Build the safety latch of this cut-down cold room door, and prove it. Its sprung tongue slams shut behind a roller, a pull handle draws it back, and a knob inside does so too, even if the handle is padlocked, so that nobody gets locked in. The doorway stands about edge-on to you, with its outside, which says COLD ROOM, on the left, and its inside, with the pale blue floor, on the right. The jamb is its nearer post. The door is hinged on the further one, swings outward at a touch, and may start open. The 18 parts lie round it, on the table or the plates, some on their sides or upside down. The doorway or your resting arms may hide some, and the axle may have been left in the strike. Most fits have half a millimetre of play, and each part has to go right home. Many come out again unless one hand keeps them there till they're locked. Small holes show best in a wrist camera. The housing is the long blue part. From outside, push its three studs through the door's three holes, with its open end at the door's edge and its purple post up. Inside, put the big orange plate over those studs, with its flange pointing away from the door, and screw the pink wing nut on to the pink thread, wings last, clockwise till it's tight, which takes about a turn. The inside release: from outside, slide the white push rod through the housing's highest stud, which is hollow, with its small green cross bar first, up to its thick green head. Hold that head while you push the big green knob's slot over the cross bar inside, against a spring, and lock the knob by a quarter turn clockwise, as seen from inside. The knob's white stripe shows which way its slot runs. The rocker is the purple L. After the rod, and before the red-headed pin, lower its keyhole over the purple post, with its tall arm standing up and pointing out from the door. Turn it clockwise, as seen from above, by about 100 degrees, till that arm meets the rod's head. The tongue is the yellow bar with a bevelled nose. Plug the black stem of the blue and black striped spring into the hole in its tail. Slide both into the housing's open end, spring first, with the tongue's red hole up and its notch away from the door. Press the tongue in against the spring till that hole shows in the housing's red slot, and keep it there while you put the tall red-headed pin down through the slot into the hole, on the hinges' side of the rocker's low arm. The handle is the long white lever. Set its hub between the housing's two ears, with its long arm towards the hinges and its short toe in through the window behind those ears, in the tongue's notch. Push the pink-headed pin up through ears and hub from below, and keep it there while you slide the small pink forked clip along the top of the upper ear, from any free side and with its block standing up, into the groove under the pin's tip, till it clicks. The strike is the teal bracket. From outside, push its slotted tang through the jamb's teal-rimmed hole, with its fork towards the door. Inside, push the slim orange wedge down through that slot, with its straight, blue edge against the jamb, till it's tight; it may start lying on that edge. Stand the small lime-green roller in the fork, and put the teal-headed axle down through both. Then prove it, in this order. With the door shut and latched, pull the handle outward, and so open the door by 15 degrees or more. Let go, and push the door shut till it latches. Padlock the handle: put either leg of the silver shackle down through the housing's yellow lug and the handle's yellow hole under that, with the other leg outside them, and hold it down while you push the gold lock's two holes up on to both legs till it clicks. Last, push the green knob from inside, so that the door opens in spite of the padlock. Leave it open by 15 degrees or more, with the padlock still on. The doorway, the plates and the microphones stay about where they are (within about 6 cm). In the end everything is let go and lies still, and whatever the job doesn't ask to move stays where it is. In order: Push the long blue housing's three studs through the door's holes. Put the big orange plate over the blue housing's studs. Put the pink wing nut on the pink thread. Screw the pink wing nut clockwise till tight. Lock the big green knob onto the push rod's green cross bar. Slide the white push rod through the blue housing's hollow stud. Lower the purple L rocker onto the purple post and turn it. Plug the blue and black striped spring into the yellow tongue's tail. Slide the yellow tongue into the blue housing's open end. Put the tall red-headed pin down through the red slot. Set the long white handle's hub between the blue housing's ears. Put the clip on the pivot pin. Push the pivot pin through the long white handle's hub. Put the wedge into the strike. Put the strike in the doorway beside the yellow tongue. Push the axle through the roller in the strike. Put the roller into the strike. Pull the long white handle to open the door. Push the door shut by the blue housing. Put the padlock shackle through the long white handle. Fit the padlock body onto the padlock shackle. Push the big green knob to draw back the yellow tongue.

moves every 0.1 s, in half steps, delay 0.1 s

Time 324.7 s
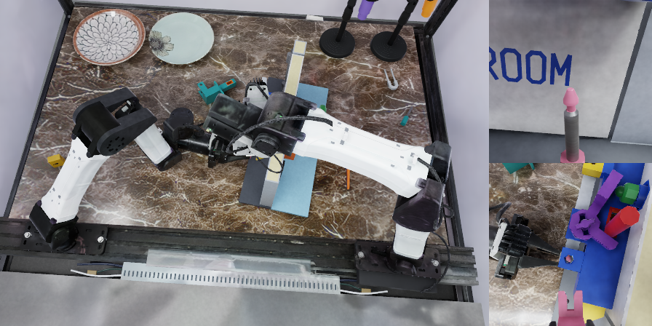C567 R513678342497587550600501504015 L512723348598506479480489403012

L512444505523502481490
L508448506521500483490
L506450506519500483490
L506452506519500483490
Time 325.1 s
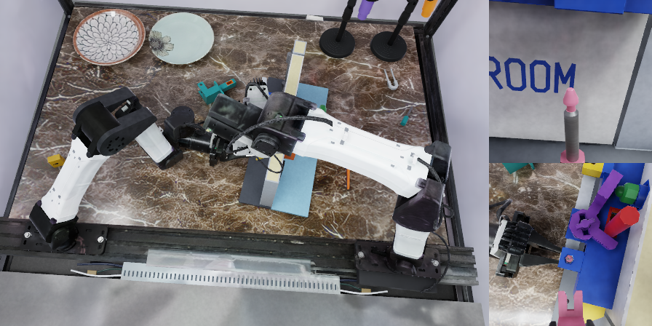C567 R513678342497587550600501504015 L513722349598504479480490403012

L506452506519500483490
L504450506519500483490
L504452504519500483490
L504458504517500485490
L502464502513500489490
L502472502508500494490
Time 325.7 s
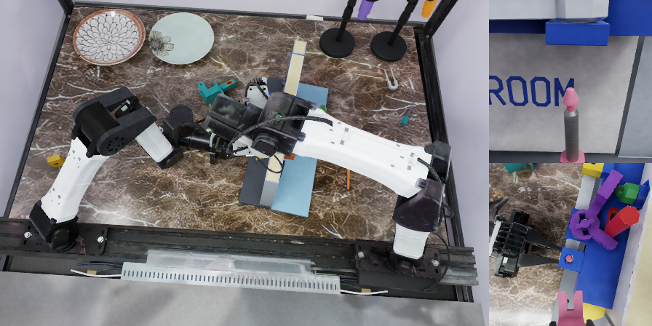C567 R513678342497587550600501504015 L514718350598501480480497402012

L500486500
hold
L500510498
L500512498
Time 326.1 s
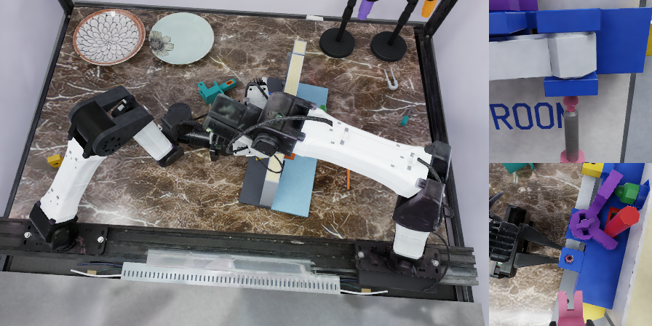C567 R513678342497587550600501504015 L514714350598498479479502402012

L500512498
L498512500
L498512500
L498512500
L498510500
L498510500
L498508500
L498508500
L498506500
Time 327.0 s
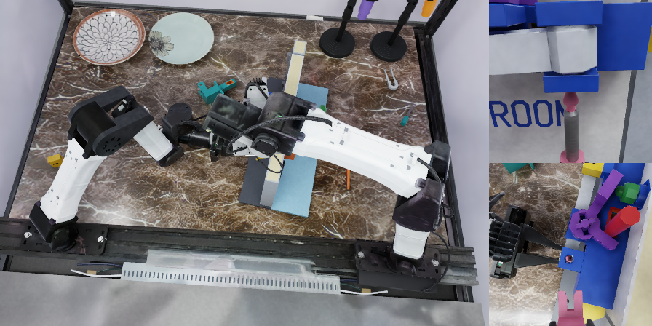C567 R513678342498587550600500504015 L514715350598499479479501402012

L498506500
L498504498
L496500496
L496498496
L494496496498502502490
L496492498
L496488498
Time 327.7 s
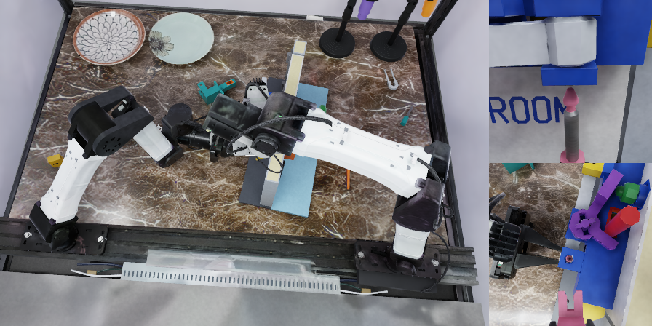C567 R513678342498587550600500504015 L514716350598500479479500402012

L496482496
L496476496
L500472496
L504468498504502494490
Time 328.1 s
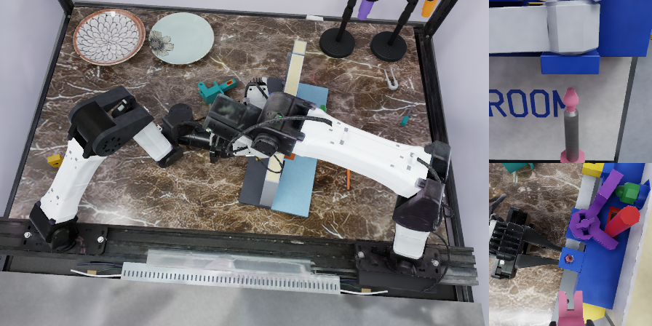C567 R513678342498587550600500504015 L514716350598501479479498402012

L504468498506502494490
L502470498506502494490
L502470500506500494490
L502470502506500494490
L502470500506500494490
L500472502504500494490
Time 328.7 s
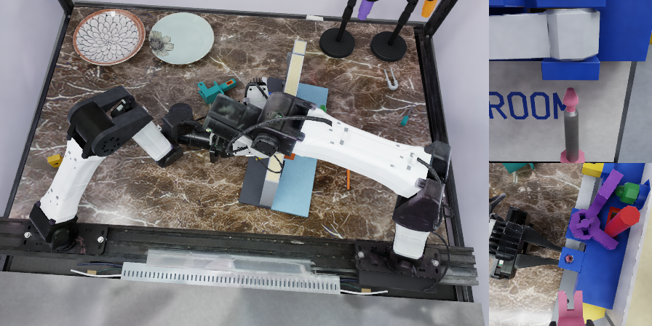C567 R513678342498587550600500504015 L514716350598501479479498402012

L500478500
L500490500
hold
hold
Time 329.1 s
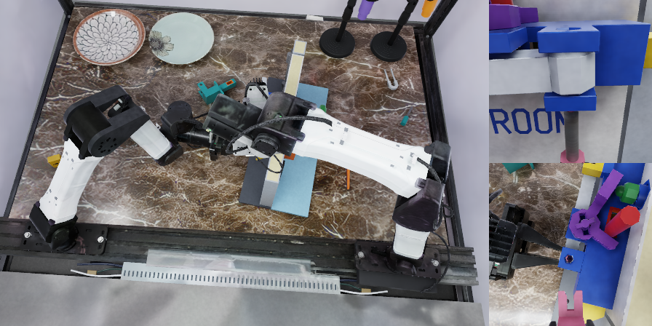C567 R513678342498587550600500504015 L514713350598499479479500402012

hold
L498496500
L500494500
L500488500
L500484500
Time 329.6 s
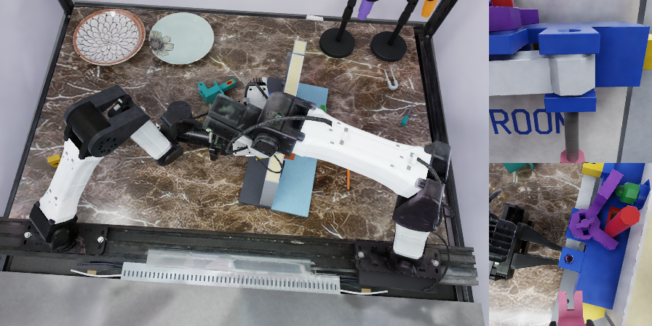C567 R513678342498587550600500504015 L514712350598499479479500402012

L500480500
L500482500
L500494498
L498504498
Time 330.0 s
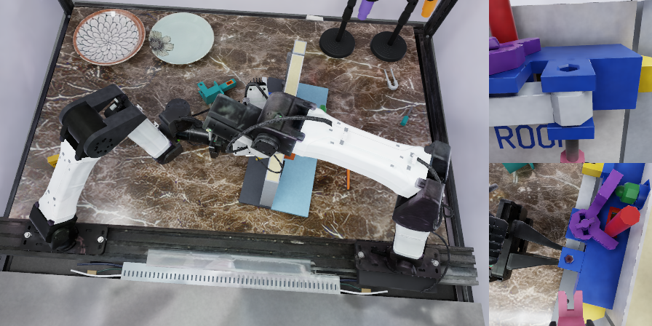C567 R513678342498587550600500504015 L514708350598497479479502402012

L498510498496500506490
L498510500496500506490
L500510498
L500510498
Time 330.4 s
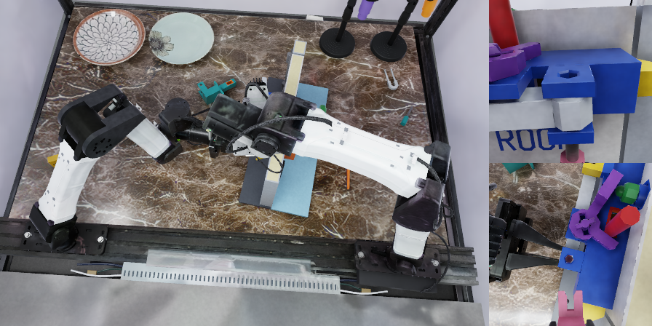C567 R513678342498587550600500504015 L514708350598497479479502402012

L500510498
L500510500
L500508500
L500508500
